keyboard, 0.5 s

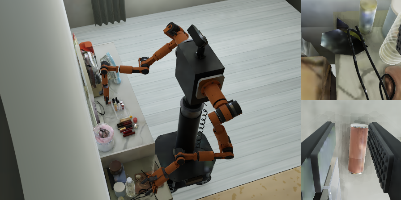R -357 1792 1542, -6 100 -3, -33 0 94, 28. L -42 1776 788, -69 68 -24, -30 3 95, 72. Base. Camera 1839, 0 76 66, 100 0 0

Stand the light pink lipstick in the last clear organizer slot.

R> a5 f14 w9 k1 e4 j3 z3
